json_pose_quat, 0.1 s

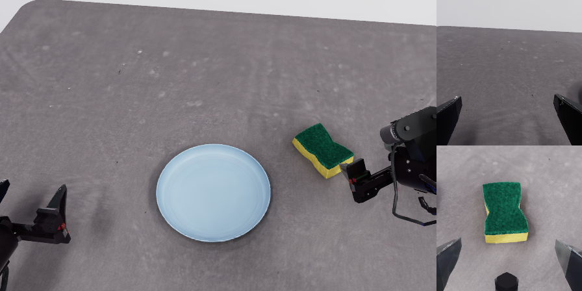R 382 -204 88, 63 42 -65, 57 -82 2, 92. L 236 299 109, 98 -3 -22, -1 -100 8, 91. Camera -29 -14 599, 62 9 -78, 14 -99 0
{"right": {"position": [0.382, -0.204, 0.088], "rotation": [0.117, -0.866, -0.274, -0.402], "gripper": 0.092}, "left": {"position": [0.236, 0.299, 0.109], "rotation": [0.035, 0.779, 0.019, 0.625], "gripper": 0.091}}

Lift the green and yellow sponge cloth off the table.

{"right": {"position": [0.390, -0.195, 0.081], "rotation": [0.128, -0.868, -0.301, -0.374]}}
